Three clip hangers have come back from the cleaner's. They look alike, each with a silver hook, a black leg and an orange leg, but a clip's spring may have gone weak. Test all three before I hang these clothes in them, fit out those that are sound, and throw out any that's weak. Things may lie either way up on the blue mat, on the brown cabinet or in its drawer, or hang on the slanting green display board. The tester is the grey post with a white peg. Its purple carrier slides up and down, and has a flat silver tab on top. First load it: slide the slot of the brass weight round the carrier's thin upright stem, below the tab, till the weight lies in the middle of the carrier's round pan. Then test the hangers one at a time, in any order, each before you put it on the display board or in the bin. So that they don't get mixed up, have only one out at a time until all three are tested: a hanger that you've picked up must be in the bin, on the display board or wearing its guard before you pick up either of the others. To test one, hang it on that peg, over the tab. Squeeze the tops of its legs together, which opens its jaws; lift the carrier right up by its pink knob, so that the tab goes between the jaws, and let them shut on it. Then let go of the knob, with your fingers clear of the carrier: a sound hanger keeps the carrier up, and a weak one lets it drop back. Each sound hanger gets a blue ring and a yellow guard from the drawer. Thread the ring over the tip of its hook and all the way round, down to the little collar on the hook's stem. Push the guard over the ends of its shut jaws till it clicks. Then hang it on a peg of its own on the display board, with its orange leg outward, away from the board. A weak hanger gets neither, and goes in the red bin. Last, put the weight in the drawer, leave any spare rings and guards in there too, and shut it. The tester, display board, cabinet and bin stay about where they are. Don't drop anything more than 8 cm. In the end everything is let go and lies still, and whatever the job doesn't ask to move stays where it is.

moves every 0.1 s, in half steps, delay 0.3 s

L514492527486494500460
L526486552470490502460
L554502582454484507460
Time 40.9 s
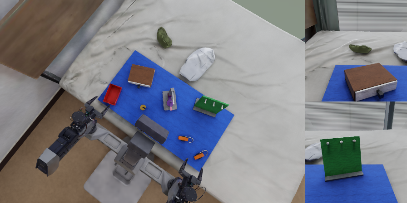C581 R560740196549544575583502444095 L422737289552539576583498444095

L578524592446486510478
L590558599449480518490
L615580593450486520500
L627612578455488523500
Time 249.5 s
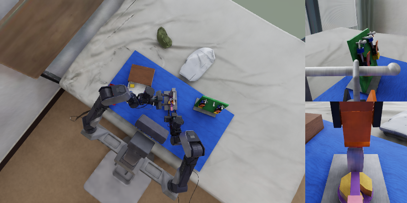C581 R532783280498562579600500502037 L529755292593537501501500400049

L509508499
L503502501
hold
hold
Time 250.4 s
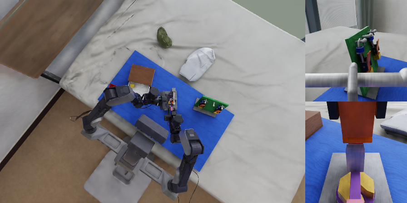C581 R532785282498562579600500502037 L535757292593537501501500400049

R500500500500498500463 L498500504500502500460
R500500500500498500463 L496500508500502500460
R502500499500500500478 L497500509502500499464
R499498498500500500487 L497500507502500499481
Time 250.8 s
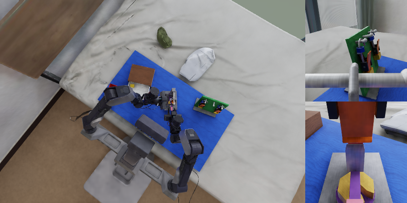C581 R532785282498562579600501502030 L535757292593537501501500400043

R499498498500500500487 L498496504500500500482
R499498498500500500487 L497492502500500500482
L498492501
L498496501
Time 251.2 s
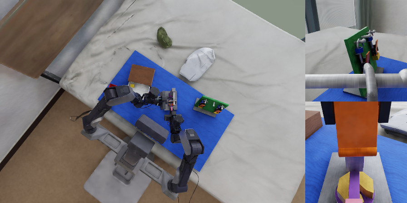C581 R532785282498562578600501502014 L535757291593537500500499400019

L499496503
L498496504
L498496504
L499496503
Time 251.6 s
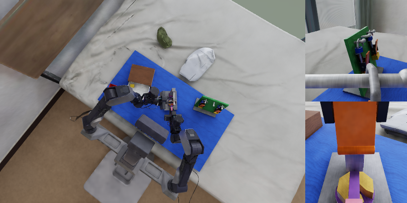C581 R532785282498562578600501502014 L535757291593537500500499400019

L498496501
L498496501
L499496503
L498496504
L498496504
L499496503
L499496503
L500496510
L498496518
R499490503 L499502516
R499478503 L498506511
R500474500 L499506506
R498468501 L498504504
R498466501 L498502504
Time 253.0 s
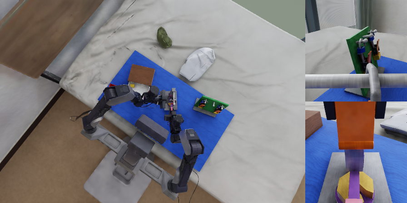C581 R532785282498562578600500502014 L535757293593537500500499400019

R498466501 L498502504
R498474501
R498482501
R498488501
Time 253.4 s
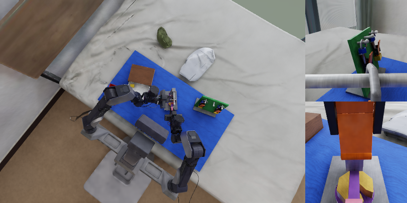C581 R533782282498563578600500503014 L535757293593536500501499400019

R498490501
R498492501
R498492501
R498494501
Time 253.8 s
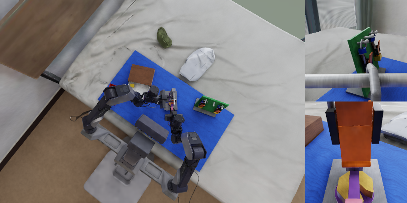C581 R533780282498563578600500503014 L535757293593536500500499400019

R498494501
R498494501
R498494501
R498494501
R498496501
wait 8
L499502496500500500534
L500502493500500500534
L501500494500500500528
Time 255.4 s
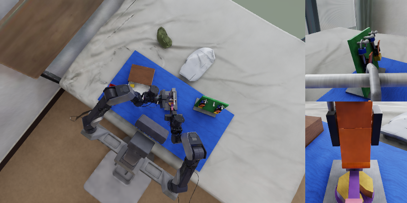C581 R533779282498563578600500503014 L535757293593536500500499400019

L500500493500500500508
R498502501 L501500494
R498506501 L501500494
R498504501 L502500496
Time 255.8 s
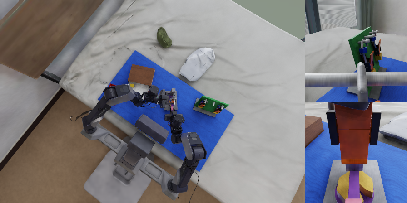C581 R533779282498563578600500502014 L535757294593537501501499400051

R498504501 L502498496
R500504500 L502500496
R498504501 L501500494
R500504500 L501500494
R498504501 L501500497
R498504501
R498504501 L501500494
R498504501 L501500494
R498504501 L501500494
R498504501 L501500494
R500504500 L501500494
L501500497
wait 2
R501502502500500500527
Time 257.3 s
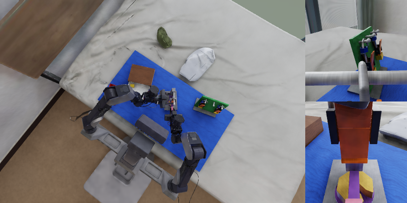C581 R533780282498563578600500502014 L535757294593537501501500400052

R500502500500500500527
R501504497500500500521
R501508497
R501510494
R501510494
